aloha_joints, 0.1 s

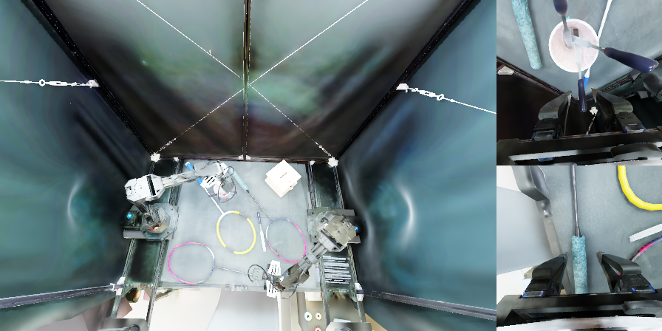R joints 45 19 19 -24 44 73, -263 -132 32, 8 30 -95, 98 -20 2, 57. L joints 26 8 6 14 83 63, 214 170 174, 15 21 -97, -77 64 1, 38. Camera -234 -14 1242, 45 -1 -89, 2 -100 2
[0.455, 0.134, 0.100, 0.241, 1.450, 1.097, 0.65, 0.781, 0.328, 0.327, -0.417, 0.775, 1.277, 0.99]

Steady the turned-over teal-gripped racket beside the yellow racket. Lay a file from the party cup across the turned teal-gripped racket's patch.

[0.475, 0.137, 0.168, 0.250, 1.369, 1.082, 0.66, 0.790, 0.361, 0.328, -0.437, 0.732, 1.303, 1.00]
